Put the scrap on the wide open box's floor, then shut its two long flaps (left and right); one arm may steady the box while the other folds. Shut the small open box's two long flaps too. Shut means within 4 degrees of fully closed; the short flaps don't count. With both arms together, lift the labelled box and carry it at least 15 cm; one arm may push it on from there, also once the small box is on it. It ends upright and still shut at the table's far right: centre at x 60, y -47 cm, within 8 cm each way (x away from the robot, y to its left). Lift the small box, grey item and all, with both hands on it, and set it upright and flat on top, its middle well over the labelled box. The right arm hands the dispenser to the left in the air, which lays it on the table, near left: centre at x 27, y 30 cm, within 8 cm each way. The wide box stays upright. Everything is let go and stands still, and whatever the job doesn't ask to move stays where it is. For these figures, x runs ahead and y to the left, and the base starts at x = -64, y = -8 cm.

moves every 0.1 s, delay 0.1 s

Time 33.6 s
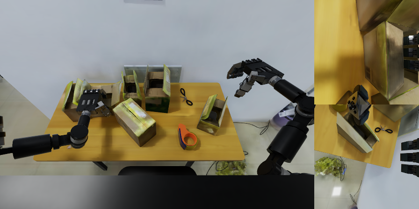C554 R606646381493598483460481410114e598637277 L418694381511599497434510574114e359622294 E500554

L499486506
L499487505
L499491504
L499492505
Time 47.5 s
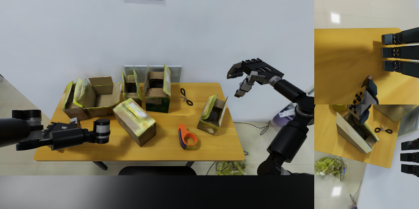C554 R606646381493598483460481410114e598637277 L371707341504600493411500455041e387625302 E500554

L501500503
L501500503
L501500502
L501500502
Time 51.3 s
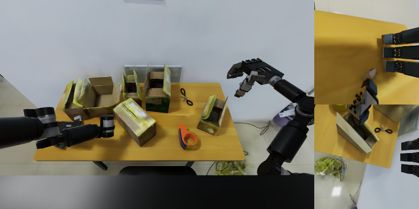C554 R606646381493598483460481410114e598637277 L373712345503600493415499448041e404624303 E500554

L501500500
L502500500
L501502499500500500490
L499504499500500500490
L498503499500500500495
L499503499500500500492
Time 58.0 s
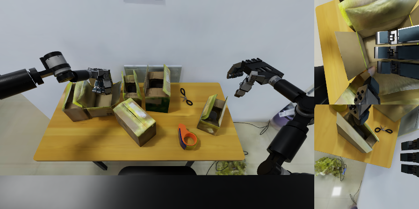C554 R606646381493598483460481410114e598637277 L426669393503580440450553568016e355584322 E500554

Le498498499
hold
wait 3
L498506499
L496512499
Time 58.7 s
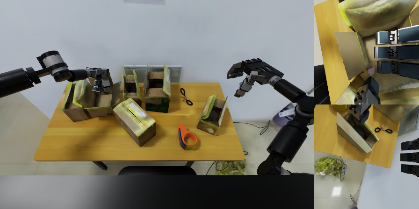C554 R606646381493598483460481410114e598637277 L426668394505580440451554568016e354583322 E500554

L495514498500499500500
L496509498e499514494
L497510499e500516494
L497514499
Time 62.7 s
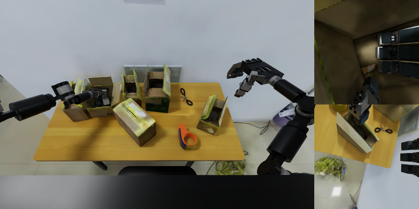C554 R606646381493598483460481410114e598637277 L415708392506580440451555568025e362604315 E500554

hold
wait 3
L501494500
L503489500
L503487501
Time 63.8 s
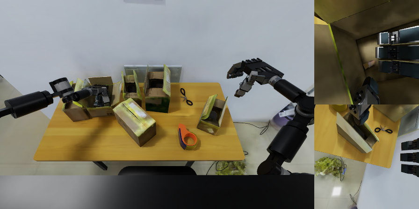C554 R606646381493598483460481410114e598637277 L416701392506580440451554568026e359601316 E500554

L503486501
L502486500
L503487500
L503488501
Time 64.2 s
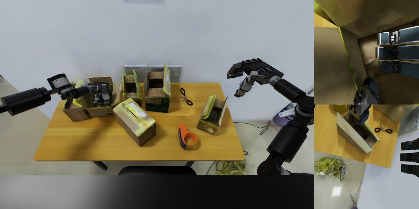C554 R606646381493598483460481410114e598637277 L418695393506580440451554568026e357598316 E500554

L503487501
L503486501
L502486501
L502487500
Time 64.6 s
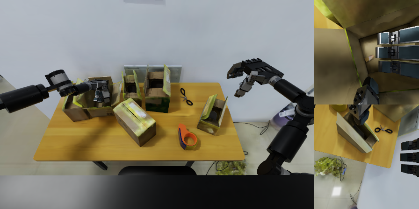C554 R606646381493598483460481410114e598637277 L419690393506580440451554568026e356596317 E500554

L503487500
L503487501
L503487501
L503486500
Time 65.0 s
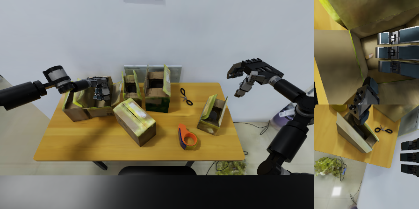C554 R606646381493598483460481410114e598637277 L421684393506580440451554568026e355593318 E500554

L503487500
L503487501
L503487501
L503486501
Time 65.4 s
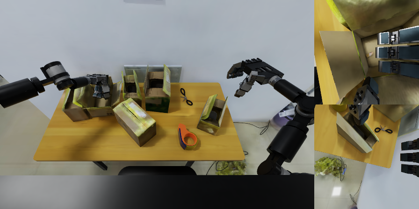C554 R606646381493598483460481410114e598637277 L422679393506580440451554568026e354591318 E500554

L502486502
L502489501501499500500
L501489502502499501514e498503498
L500487504502499501514
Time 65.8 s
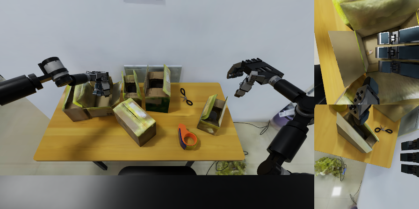C554 R606646381493598483460481410114e598637277 L424673394506580441450554568031e354589319 E500554

L500487504502498500500
L500488503503498500500
L500488505504498500521
L498488507505498501521
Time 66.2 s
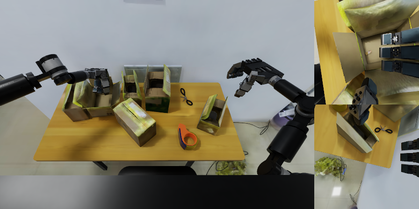C554 R606646381493598483460481410114e598637277 L424668395507582444448551569047e353589318 E500554

L497488507505497501506
L498491505504498500500
L497492507505498500528e498507496
L496491509507496501528e499509495
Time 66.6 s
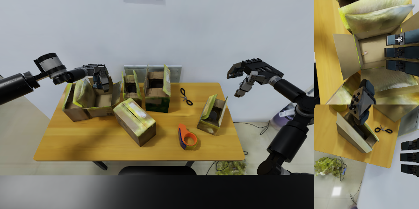C554 R606646381493598483460481410114e598637277 L423663398509586450446546570069e352589318 E500554

L495492509507496501508
L495493507505497501500
L496493507506497501528
L496492508507496501528
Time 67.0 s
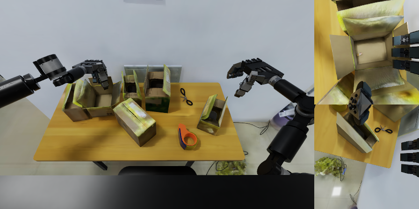C554 R606646381493598483460481410114e598637277 L422659401511590459442539571096e352592317 E500554

L495491509507496501509
L496493507505497500500
L498497503
hold
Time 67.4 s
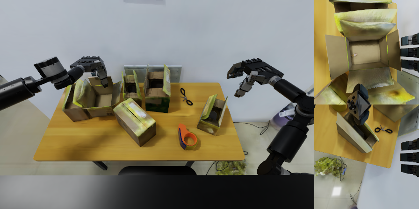C554 R606646381493598483460481410114e598637277 L420656405512594467438533571114e352593316 E500554

hold
hold
L502498512501498501500e510507503
L504498530501493501500e528520507
L505502530500491499500e532522507
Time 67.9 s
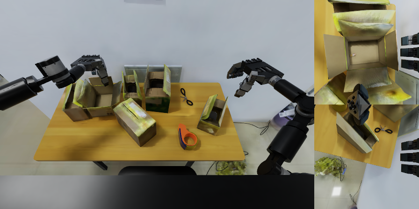C554 R606646382493598483460481410114e598637276 L421655408512594468436532570114e354595317 E500554

L504504512499495499500e517512503
L502502502
hold
hold
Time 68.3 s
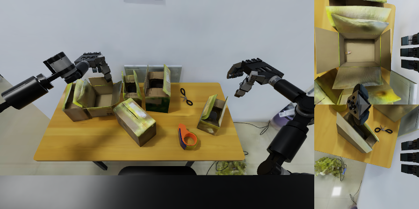C554 R606646381493598483460481410114e598637277 L422656414514594469432532566114e362600318 E500554

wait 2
L500506498
L499512496
L499512496
L500512495
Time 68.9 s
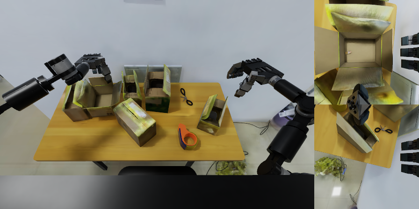C554 R606646381493598483460481410114e598637277 L422658413515594469432532566114e362601318 E500554

L500513495
L499512496
L500512496
L500513494
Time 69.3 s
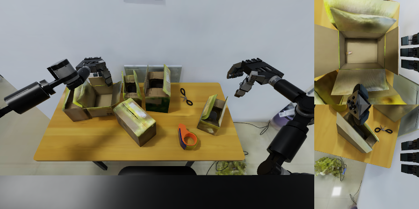C554 R606646381493598483460481410114e598637277 L421663411515594469432532566114e362603316 E500554

L500511495
L500508492
L501505488
L500504490
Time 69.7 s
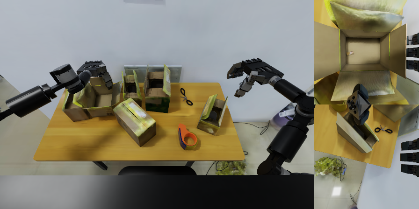C554 R606646381493598483460481410114e598637277 L421667409515594469432532566114e361604315 E500554

L500502491
L501500488
L501500488
L500502488
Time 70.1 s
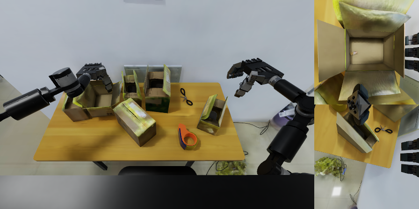C554 R606646381493598483460481410114e598637277 L422667404515594469432532566114e359605313 E500554

L500504487
L500504488
L500505489
L501506488
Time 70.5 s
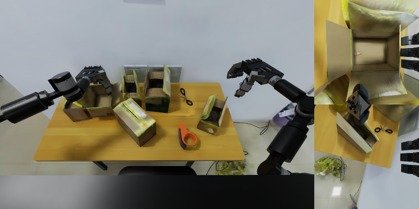C554 R606646381493598483460481410114e598637277 L422669399515594469432532566114e358606312 E500554

L501506489
L501508490
L500510490
L500509491
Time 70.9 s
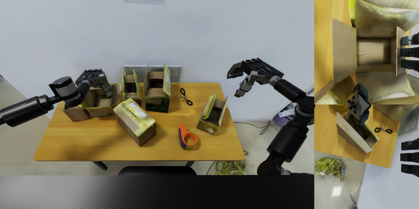C554 R606646381493598483460481410114e598637277 L422671395515594469432532566114e357607310 E500554

L501510493
L501511494
L500511494
L500506497
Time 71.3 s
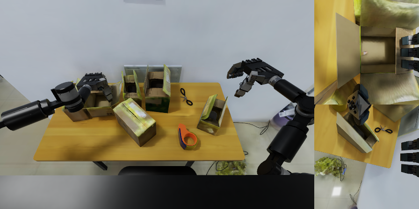C554 R606646381493598483460481410114e598637277 L423675392515594469432532566114e357609308 E500554

L500506498
L500508498
L500509497
L501508497
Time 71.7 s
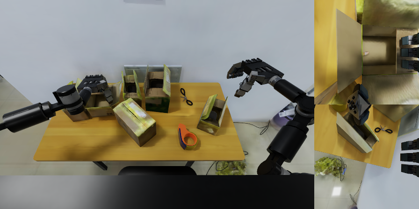C554 R606646381493598483460481410114e598637277 L423678391515594469432532566114e357610307 E500554

L500506498
L500497499
L500489500
L500492500
